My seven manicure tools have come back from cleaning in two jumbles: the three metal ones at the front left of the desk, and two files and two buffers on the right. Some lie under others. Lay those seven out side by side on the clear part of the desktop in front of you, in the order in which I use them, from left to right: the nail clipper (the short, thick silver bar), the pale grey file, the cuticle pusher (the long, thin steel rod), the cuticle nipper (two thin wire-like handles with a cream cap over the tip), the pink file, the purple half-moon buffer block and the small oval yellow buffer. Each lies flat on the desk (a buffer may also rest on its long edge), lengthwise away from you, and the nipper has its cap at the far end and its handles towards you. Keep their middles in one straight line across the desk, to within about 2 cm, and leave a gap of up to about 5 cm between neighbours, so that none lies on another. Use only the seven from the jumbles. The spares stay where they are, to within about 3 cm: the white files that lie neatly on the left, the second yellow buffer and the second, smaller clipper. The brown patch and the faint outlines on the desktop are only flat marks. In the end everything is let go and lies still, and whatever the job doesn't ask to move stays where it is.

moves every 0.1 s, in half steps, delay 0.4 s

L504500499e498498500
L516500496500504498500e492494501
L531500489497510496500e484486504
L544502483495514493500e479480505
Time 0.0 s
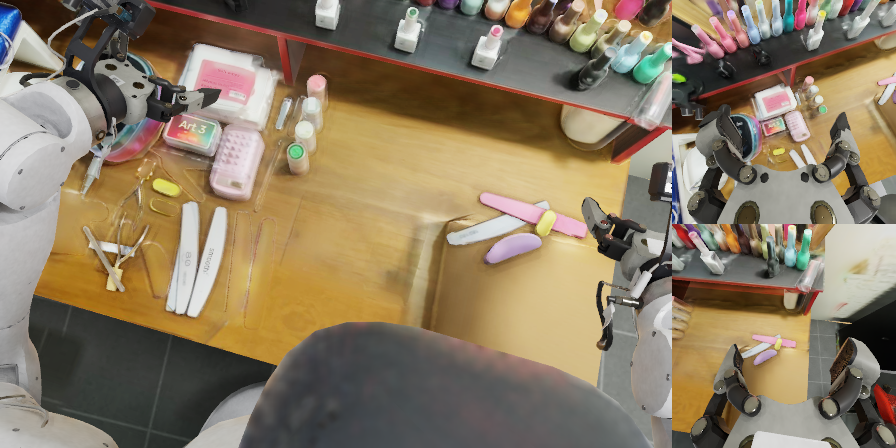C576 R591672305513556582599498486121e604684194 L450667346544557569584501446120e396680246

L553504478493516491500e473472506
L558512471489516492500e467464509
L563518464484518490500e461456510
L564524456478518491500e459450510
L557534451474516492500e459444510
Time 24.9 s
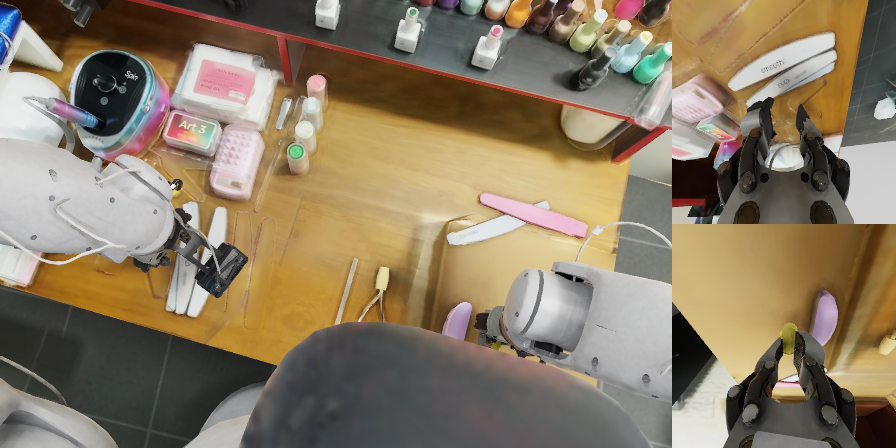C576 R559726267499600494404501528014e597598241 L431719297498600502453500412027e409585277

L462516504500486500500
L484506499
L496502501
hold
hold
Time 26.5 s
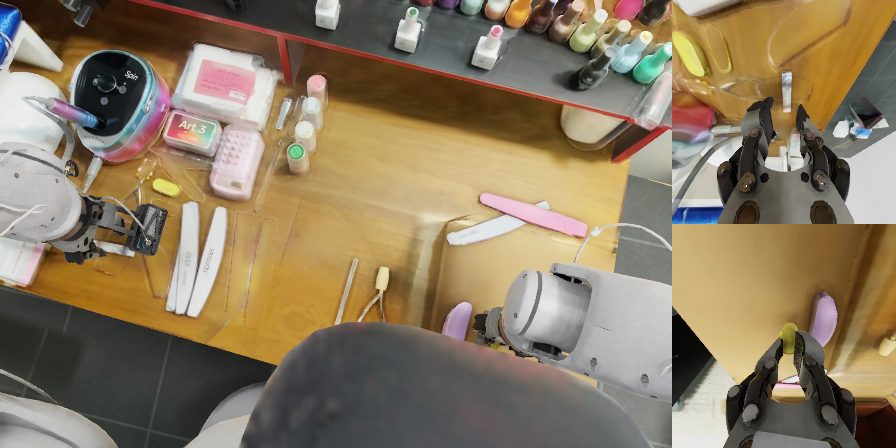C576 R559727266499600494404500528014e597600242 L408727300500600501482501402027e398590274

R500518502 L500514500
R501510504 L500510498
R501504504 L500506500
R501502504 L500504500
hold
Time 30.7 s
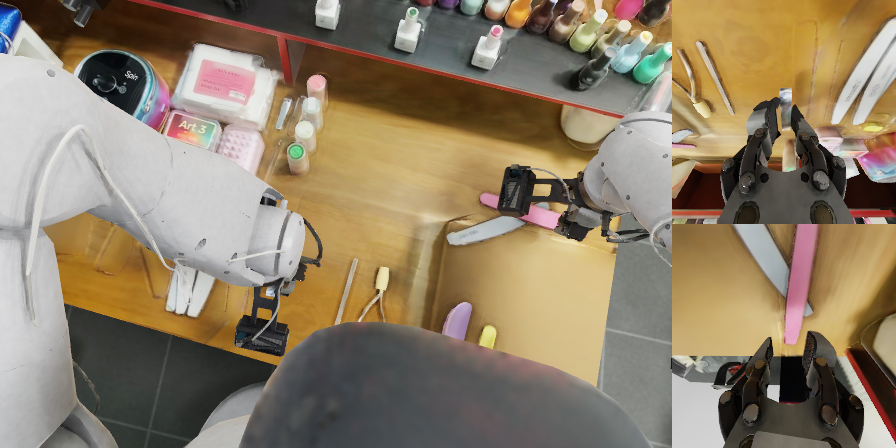C576 R588724314500600500530500595042e591610251 L479725289501600500403501524013e446587288

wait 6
R502514500 L500508500
R504528497 L498514500
R501540496 L498530500
R502542498 L500540500
R500534500 L500536498
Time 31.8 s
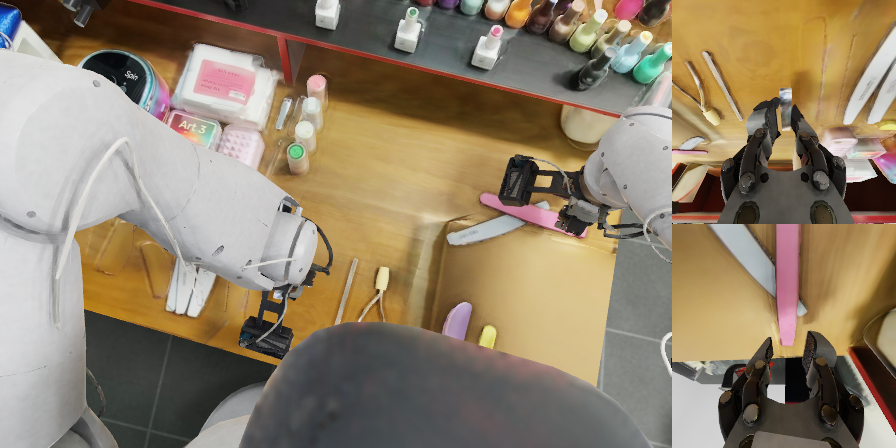C576 R588725315500600500532500595042e590613253 L480726289501600500404501527013e451590289

R498526498 L502528498
R498516500 L502518500
R498512500 L502510500
R498508502 L502504500
R498506500
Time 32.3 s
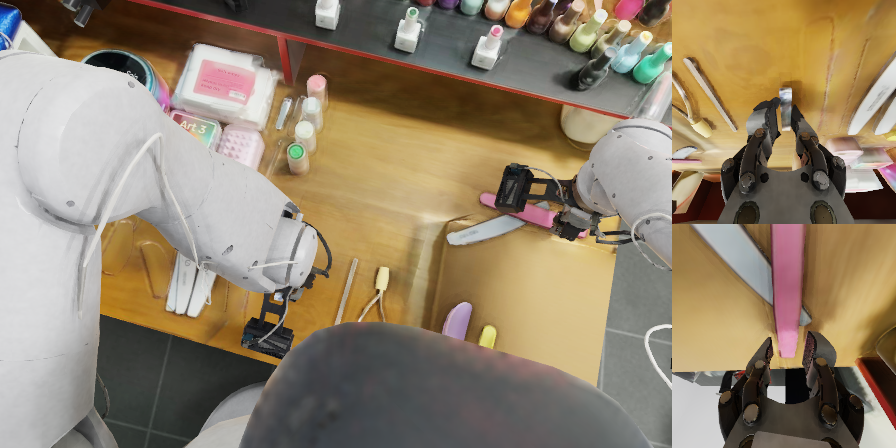C576 R589734314500600500532500595042e590618254 L480733289500600500404500526013e453595291

hold
hold
hold
hold
hold
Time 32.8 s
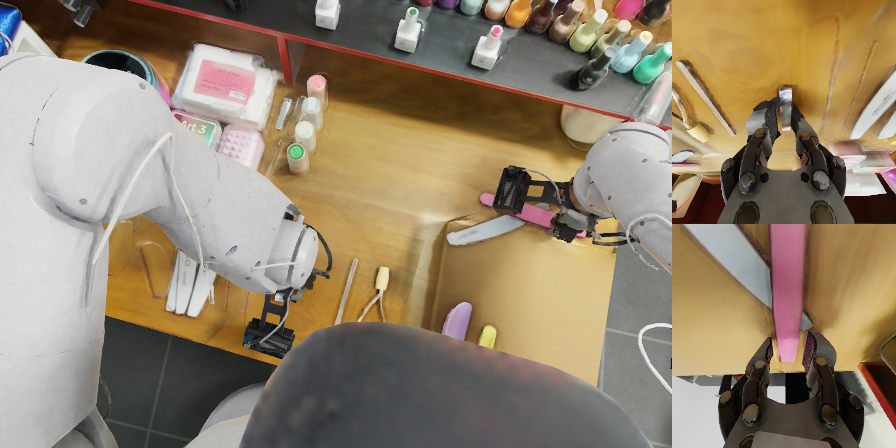C576 R589735314500600500532500595042e590620254 L480735289501600500404501527013e454597292

hold
hold
R500500500498500500460 L500500500500500500514
R500500500498500500460 L500500500500500500513
R500500500500500500471 L500500500500500500511
R500500498500500500471
R500500498500500500471
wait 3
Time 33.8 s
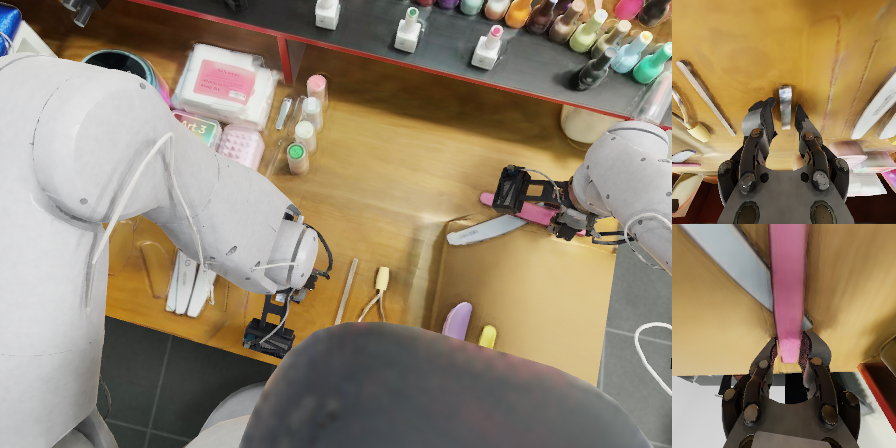C576 R589735315500600500532500595030e590620255 L480735289501600500404501527025e453596292

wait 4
R500482500 L500488500
R500462500 L500476500
R483430493500484500490 L498454502
R463410482500468500490 L498438502
R425432463502440502490 L474426512
R401462447502418502490e512452474 L448420520
R382486433498410502490e507472483 L420438531e448434453
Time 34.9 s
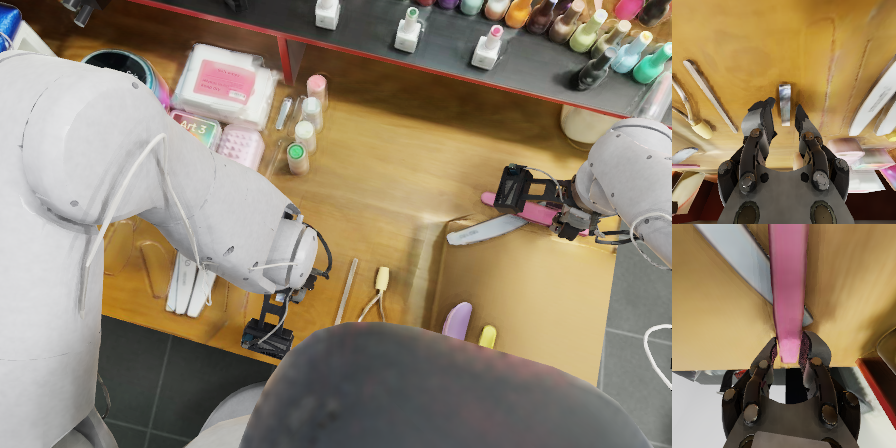C576 R588729313501600499527501596030e590615253 L479730288500600500404500527025e451592289

R383492435499410504490 L406458535e453450459
R384498433498410502490 L392466535
R386500433498410500490 L394468535
R386510433498412500490 L404470531
R389522436498414502490e429486527 L411472528
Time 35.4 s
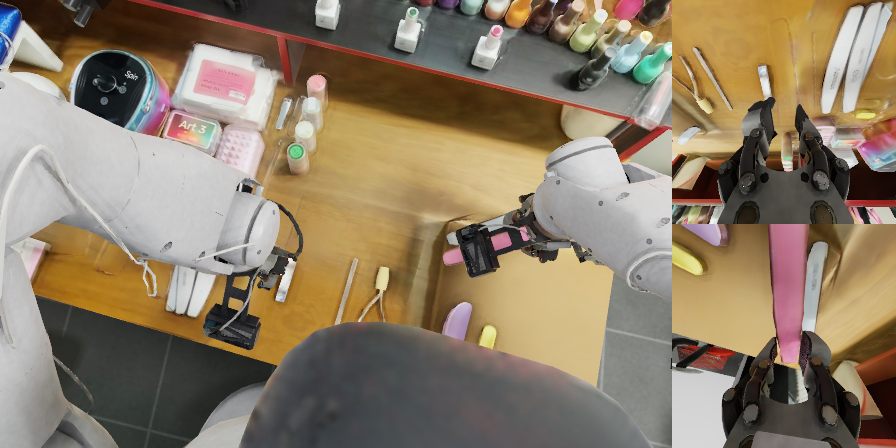C576 R564720300501600500458500591030e590603249 L465715293501600500404501528025e440578281

R413530449498434500490e430492529 L433478525
R445532462499452496490 L450484520e492488485
R471522480500476498490 L475492510e501494492
R488510488498494500490 L489496506
hold
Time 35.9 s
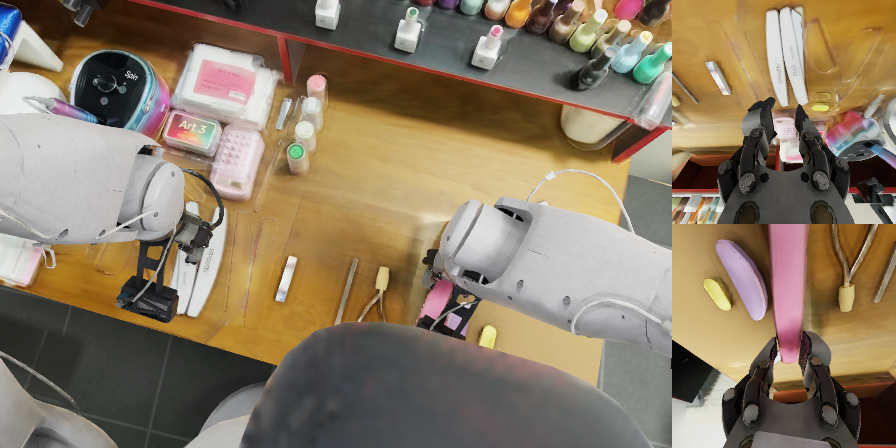C576 R538723285500600500407500537030e582601252 L443708300501600500404501528025e430571274

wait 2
R498508500
R496518503
R498532502
R498542502
R500536500
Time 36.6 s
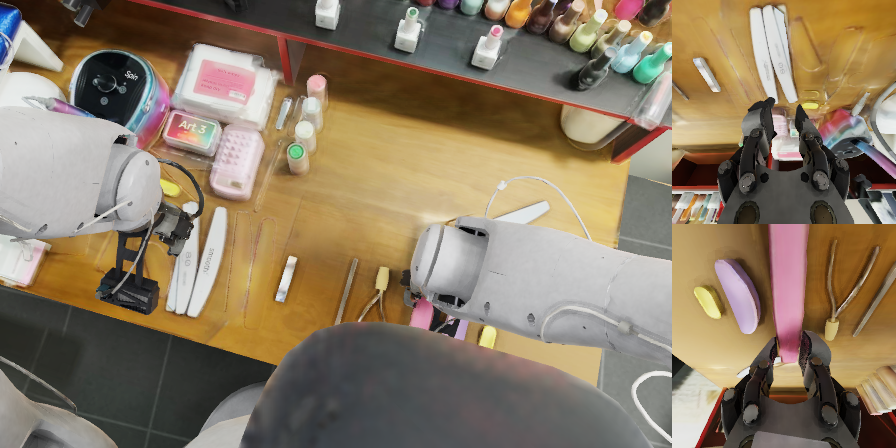C576 R534726282500600500404500528030e577602255 L440707301501600500404501527025e429570272

R500528500
R500518502
R500512502e486502504
R501506504e488498502
R503500504
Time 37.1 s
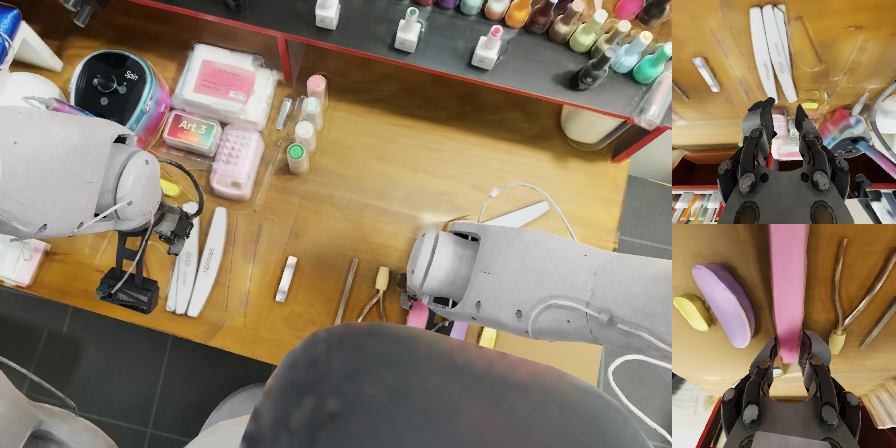C576 R534734282500600499404500528030e576607257 L440707301501600500404501527025e429570272

R501498506
R501498506
R501498504
R501498504
R501498504
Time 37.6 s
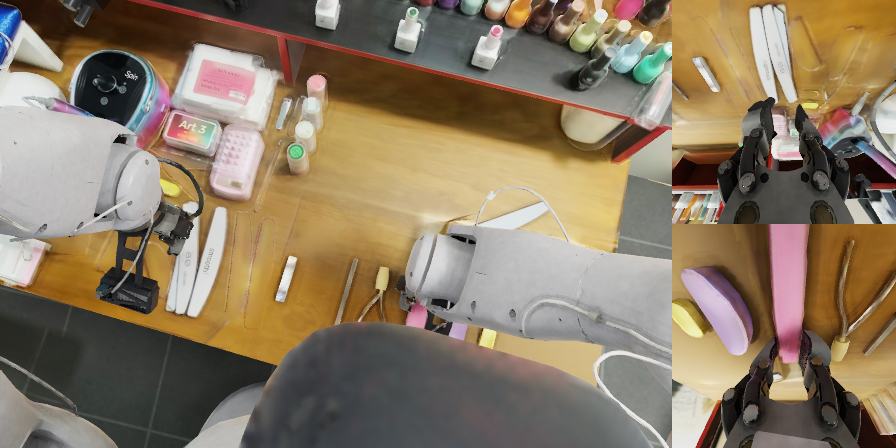C576 R534736282500600500404500528030e574608258 L440707301501600500404501527025e429570272

R501498504
R501498504
R501498504
hold
hold
hold
hold
R502500500500498500514
R502500500500498500514
R500500500500500500512
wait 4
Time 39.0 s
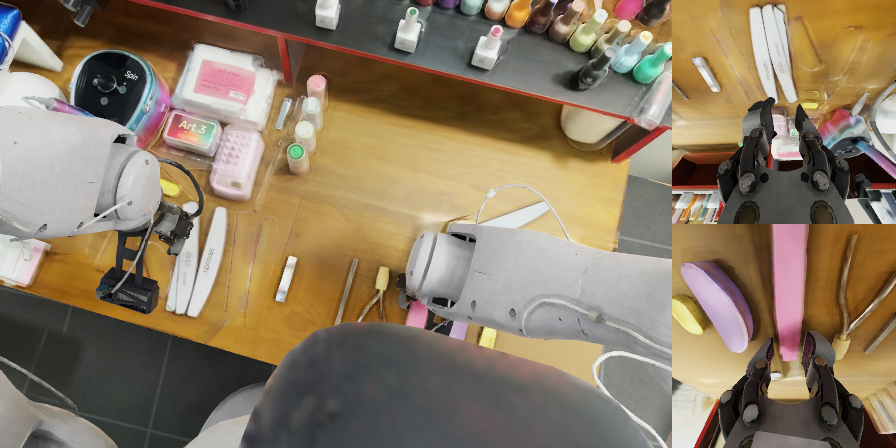C576 R534735283500600500404500527042e574607258 L440707301501600500404501527025e429570272

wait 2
R500486500
R500470500
R505438503500504500500
R509416509500508500500
R544432546502534500500
R578456573502562500500
R599480592504574499500
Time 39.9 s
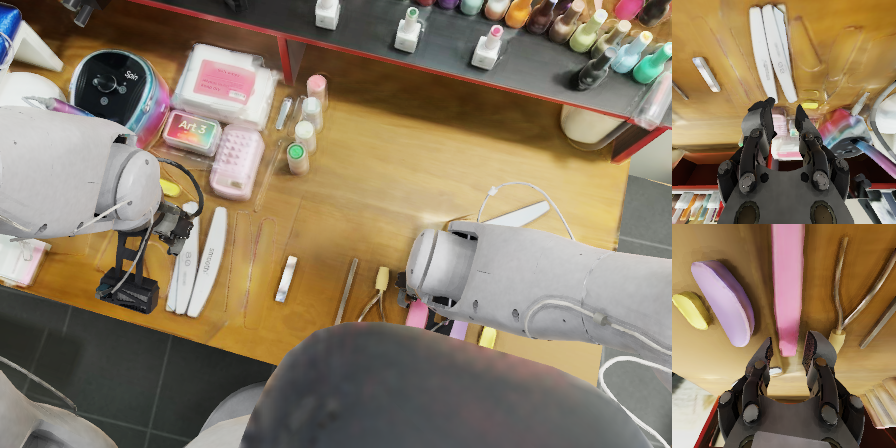C576 R534730282500600499404501528042e576604256 L440707301501600500404501527025e429570272

R602494593502576500500e518514499
R596516584500574500500e504528512
R594526581501568496500
R569532556500550498500
R549532539500534500500
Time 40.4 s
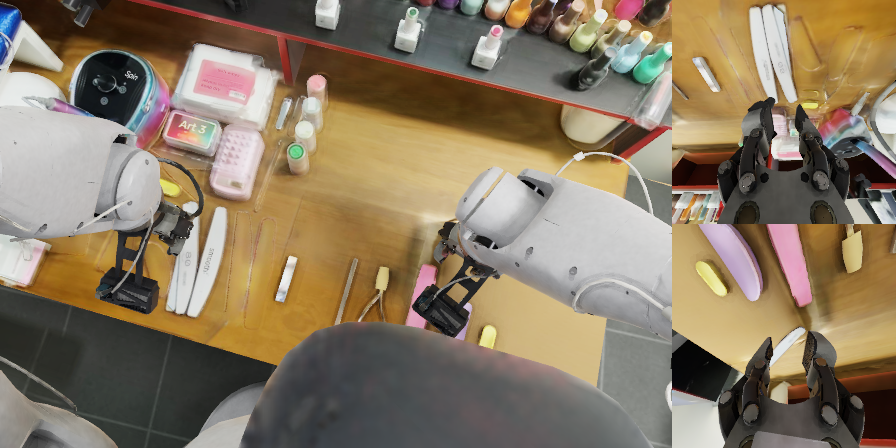C576 R551719299499600499431500572042e582601252 L439707301501600500404501527025e429570272

R525520516498516500500
R510510502e489504506
R502504498e488496504
hold
hold
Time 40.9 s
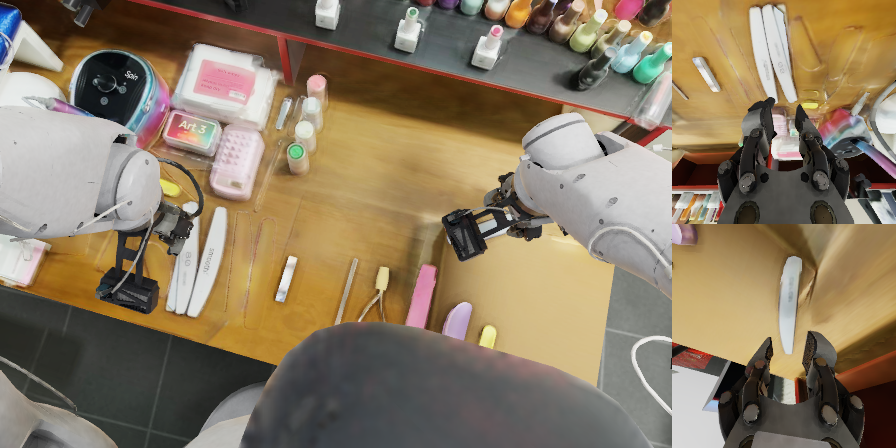C576 R566725313500600500464500593042e582608255 L439707301501600500404501527025e429570272

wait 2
R502514500
R502530498
R501542496
R501544496
R501536496e481518511
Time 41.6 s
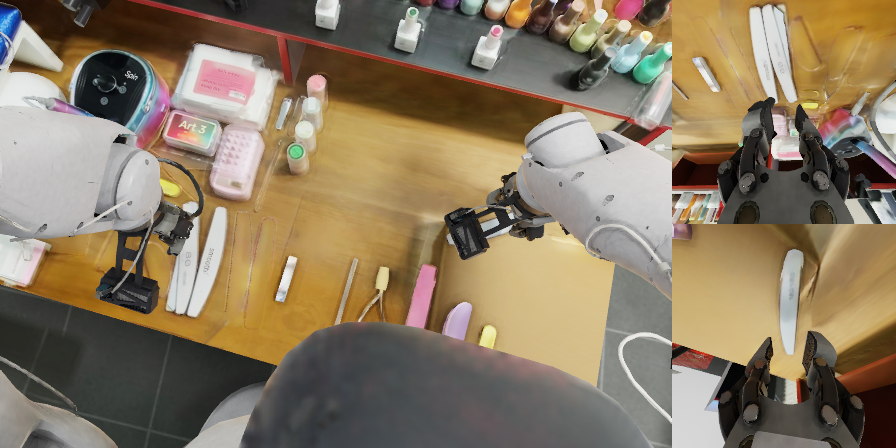C576 R566726313500600500464500593042e581609256 L439707301501600500404501527025e429570272

R501528496e481510509
R502518498
R500514498
R500510498
R500506498
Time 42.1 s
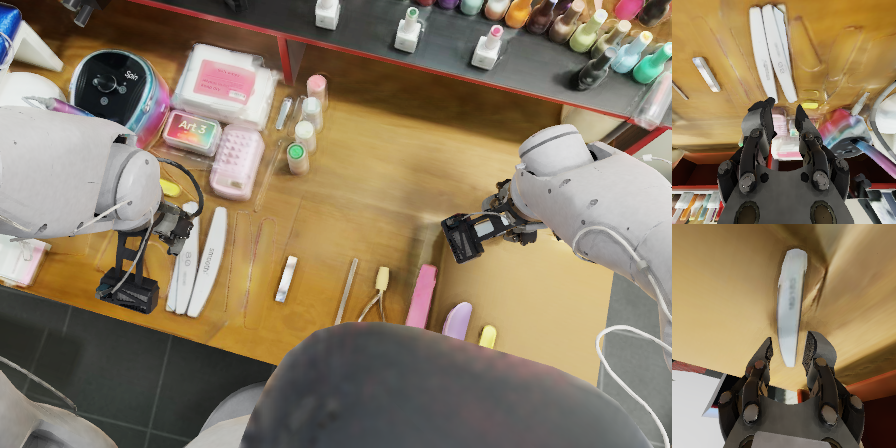C576 R567734313500600500464500593042e580614258 L439707301501600500404501527025e429570272

R500504498e488496504
R500504498e488496504
hold
hold
hold
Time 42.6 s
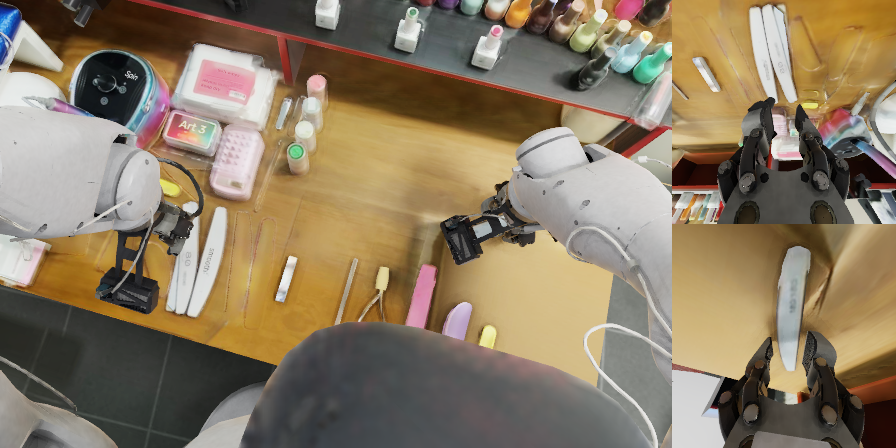C576 R566736312499600499465500594042e578615259 L439707301501600500404501527025e429570272

R500500500502502500460
R500500500502502500460
R499500496500500500471
R502500498498500500473
R502502498498500500473
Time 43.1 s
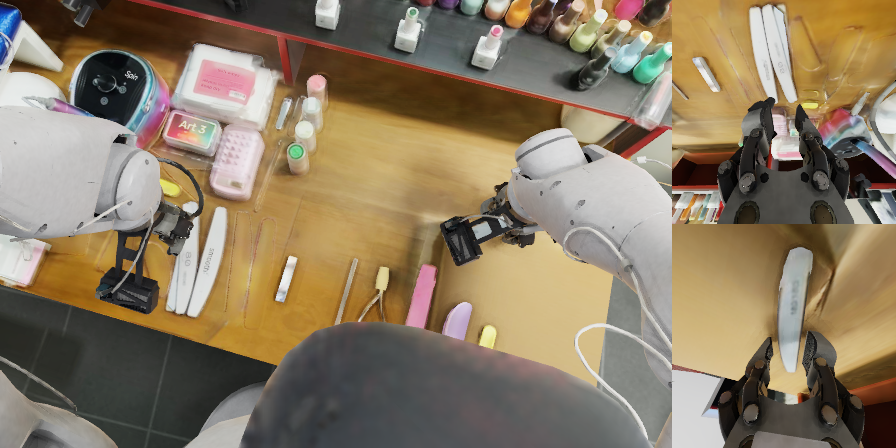C576 R567736313500600500465500594030e577614259 L439707301501600500404501527025e429570272

R502502498500500498473
R501504496
R499504494
R499502496
R499502496
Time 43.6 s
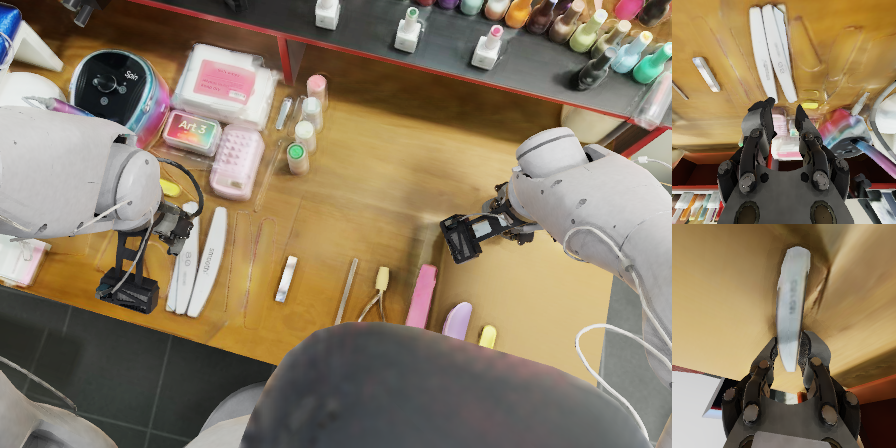C576 R567735313500600500465500594029e577614259 L439707301501600500404501527025e429570272

R499502496
R499502496
R499502496
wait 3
R500484500
R500466500
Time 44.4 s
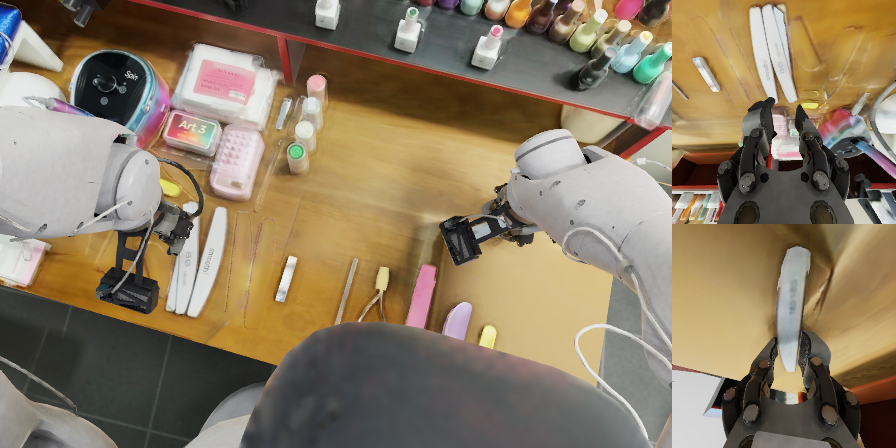C576 R567736312500600500465500594029e577612258 L439707301501600500404501527025e429570272

R483434497500494500490
R468414491500488502490
R424430477502472502490
R389454465502460500490
R365480452500454500490
R367490454500452500490
R367498450500452500490
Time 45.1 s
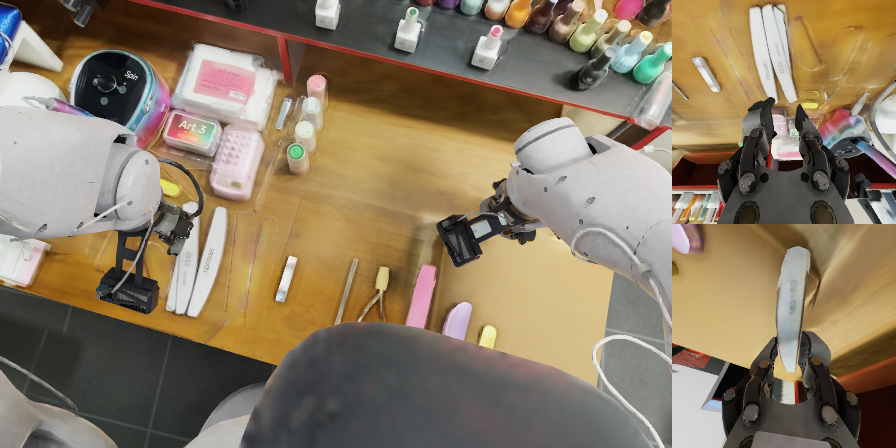C576 R560722310500600500456500590029e574604256 L439707301501600500404501527025e429570272

R365500452500452500490
R367502452500452498490
R365504450500452500490e447522512
R371516451500454500490e454538515
R373528451498458502490
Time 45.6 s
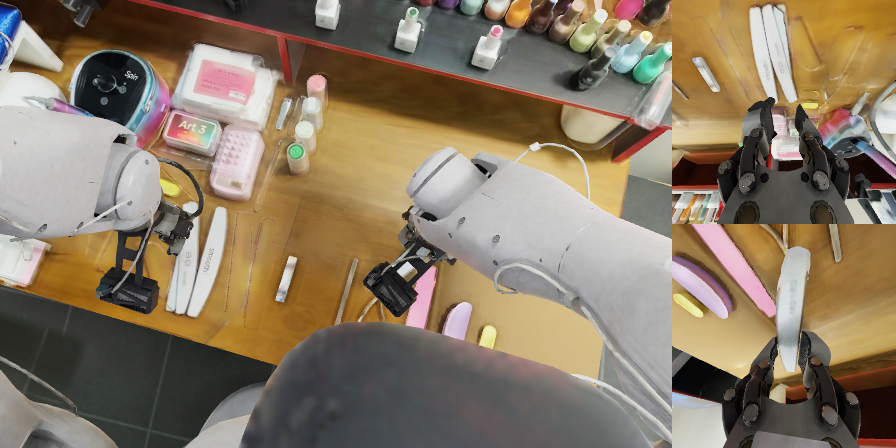C576 R526719298500600500423500564029e560598256 L439707301501600500404501527025e429570272

R403532462498468500490
R431532472498478500490e470548513
R468520489500490500490e494534511
R485508492
hold
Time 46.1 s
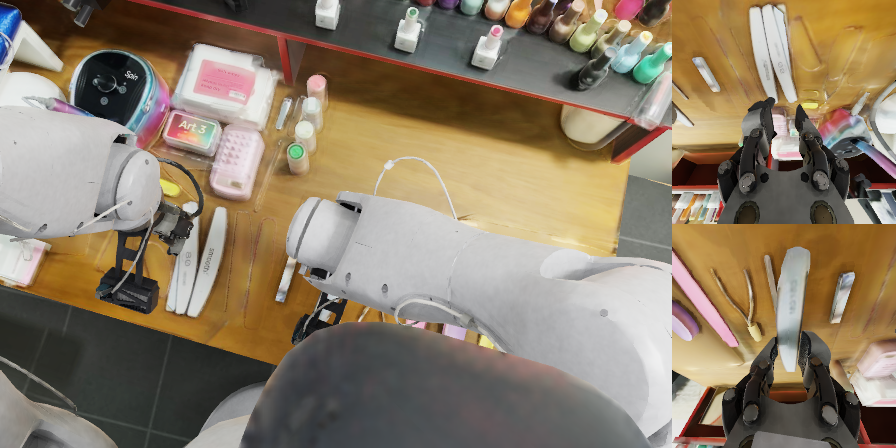C576 R496724286500600500405500532029e548604258 L439707301501600500404501527025e429570272

hold
hold
R496506503
R497514505
R500530502
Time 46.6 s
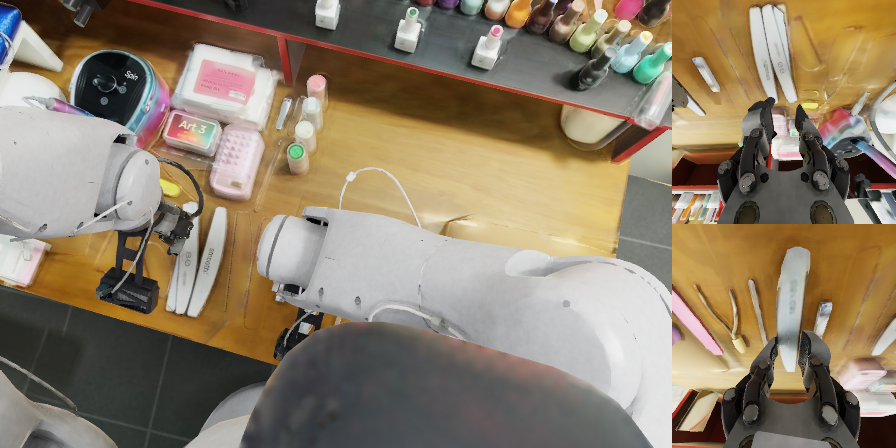C576 R492726285501600500404500527029e544609260 L439707301501600500404501527025e429570272

R500540500e508544513
R502536500e512544512
R499528496
R500516500
R500512502
R501506504
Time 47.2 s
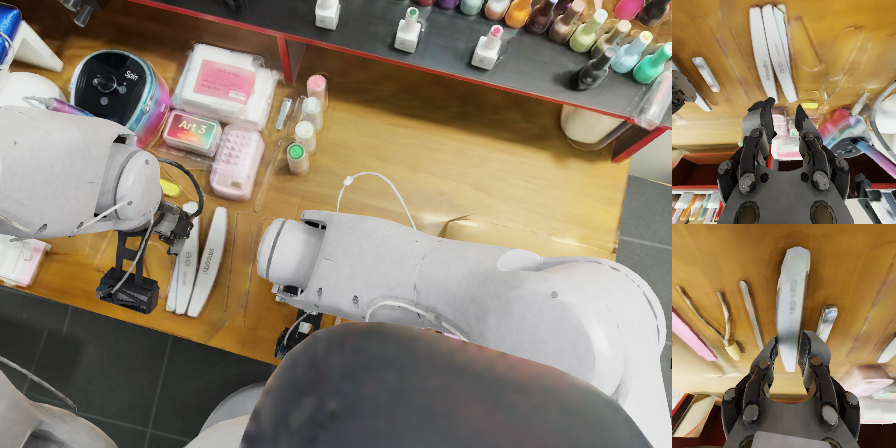C576 R491733285501600501404501527029e544614261 L439707301501600500404501527025e429570272

Re509510503
Re509508503
hold
hold
hold
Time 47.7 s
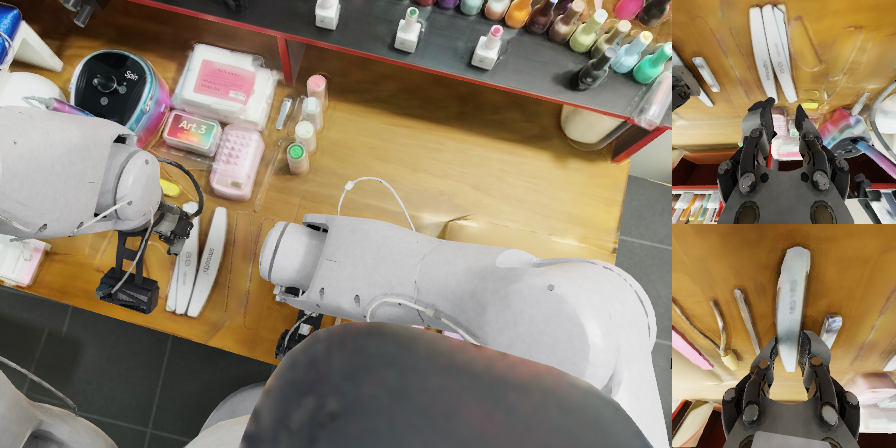C576 R492735285501600501404501527029e545618262 L439707301501600500404501527025e429570272

hold
hold
R500500500500500500514
R500500500500500500513
R500500500500500500511
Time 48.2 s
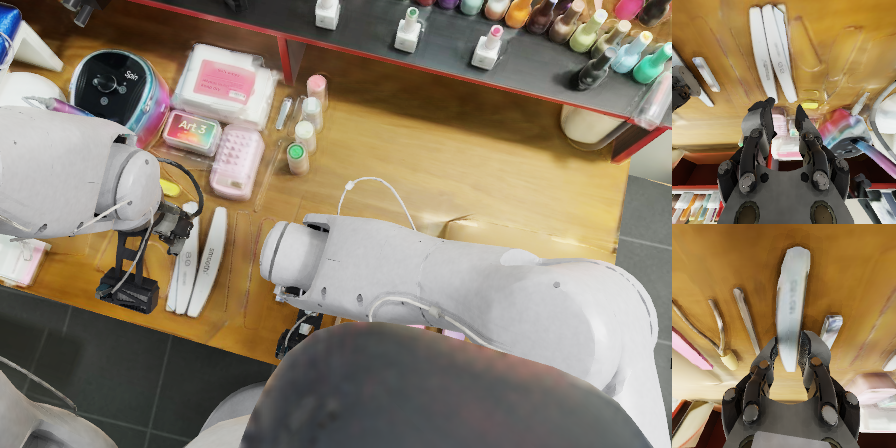C576 R492735285500600500404500527029e546619262 L439707301501600500404501527025e429570272

hold
hold
hold
hold
hold
hold
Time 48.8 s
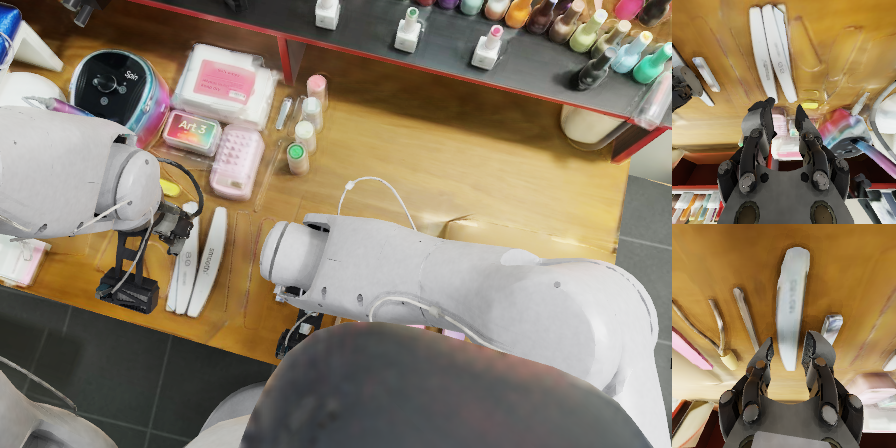C576 R492735285500600500404500527040e547617262 L439707301501600500404501527025e429570272

R500484500
R500468500
R512442496
R527422492
R568426483
R601438472
R622458467
R626470466
R630476462e575434448
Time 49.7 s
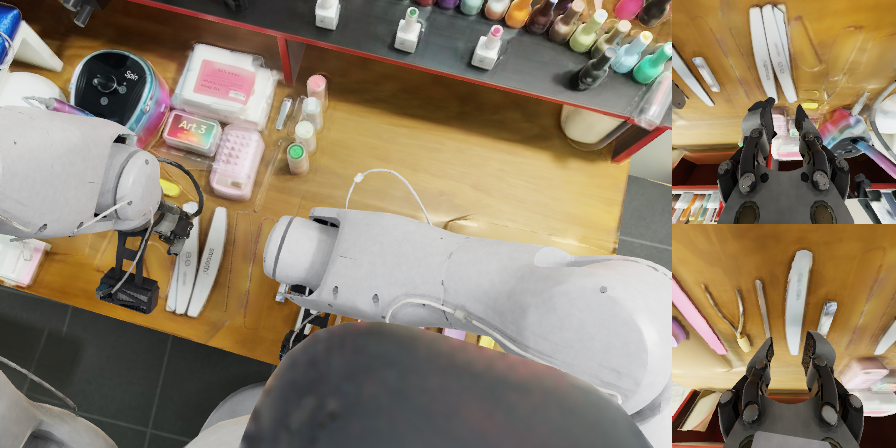C576 R498722283500600500404500527040e554607259 L439707301501600500404501527025e429570272

R627478460e568434441
R634478463
R629478460
R625478460
R625478460
